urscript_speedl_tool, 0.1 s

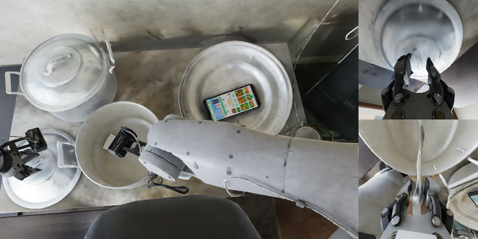R -56 658 97, -17 98 3, 46 5 88, 31. L -469 775 105, 15 98 10, 55 0 -83, 35. Camera 837, 0 95 32, 100 0 0

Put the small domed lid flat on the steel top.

speedl(in_tool([-0.011, 0.038, -0.166, -0.04, 0.39, 0.21]), a=5) # right
rq_move(169) # right
speedl(in_tool([-0.003, 0.001, -0.034, -0.01, -0.02, -0.02]), a=5) # left
rq_move(178) # left
